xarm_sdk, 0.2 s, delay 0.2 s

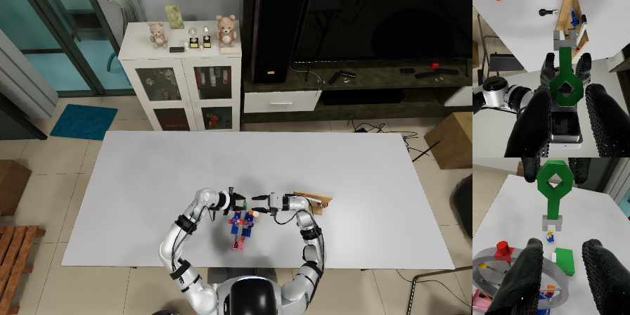R 328 -36 271, 10 97 -23, 98 -6 18, 30. L 316 11 310, 10 -73 -68, 99 -3 17, 25. Camera 28 42 1169, 49 -1 -87, -1 -100 0
right.set_servo_cartesian([328.5, -35.7, 270.7, 140.7, -73.1, 124.8])
right.set_gripper_position(323)
left.set_servo_cartesian([316.5, 11.3, 310.1, 165.9, 45.9, 78.2])
left.set_gripper_position(277)

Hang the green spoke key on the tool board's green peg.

right.set_servo_cartesian([328.4, -35.6, 270.7, 141.0, -73.0, 124.6])
right.set_gripper_position(331)
left.set_servo_cartesian([322.8, 5.4, 306.9, 165.1, 44.0, 75.8])
left.set_gripper_position(0)
